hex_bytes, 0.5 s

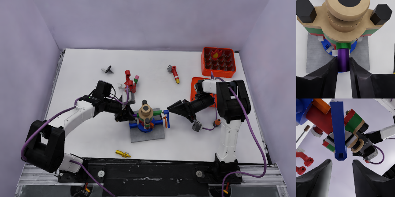R 111 837 433, -90 22 -38, 8 -77 -63, 32. L -68 845 406, 86 50 3, 12 -16 -98, 17. Camera 965, 0 86 51, 100 0 0

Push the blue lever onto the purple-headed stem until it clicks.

81982787D7EA80E804A07800800800800800800FFF
